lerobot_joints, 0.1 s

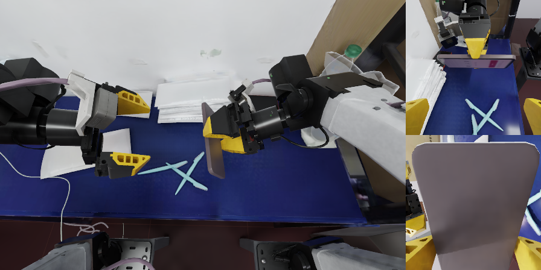R joints 12 86 60 -52 -63 14, 240 -24 179, -10 89 -44, 5 -44 -90, 74. L joints 10 75 64 -83 68 94, 219 113 245, 15 -91 -38, -99 -15 -2, 94. Camera 63 0 544, 45 1 -89, 2 -100 -1
{"right_j1.pos": 12.5, "right_j2.pos": 85.8, "right_j3.pos": 60.1, "right_j4.pos": -52.3, "right_j5.pos": -62.8, "right_j6.pos": 13.6, "right_grip.pos": 78, "left_j1.pos": 9.8, "left_j2.pos": 74.6, "left_j3.pos": 64.0, "left_j4.pos": -82.5, "left_j5.pos": 67.9, "left_j6.pos": 94.4, "left_grip.pos": 100}

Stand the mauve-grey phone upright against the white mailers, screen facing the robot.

{"right_j1.pos": 12.3, "right_j2.pos": 84.9, "right_j3.pos": 61.1, "right_j4.pos": -52.4, "right_j5.pos": -66.2, "right_j6.pos": 12.7, "right_grip.pos": 35, "left_j1.pos": 9.4, "left_j2.pos": 74.2, "left_j3.pos": 64.2, "left_j4.pos": -82.4, "left_j5.pos": 69.8, "left_j6.pos": 94.7, "left_grip.pos": 100}
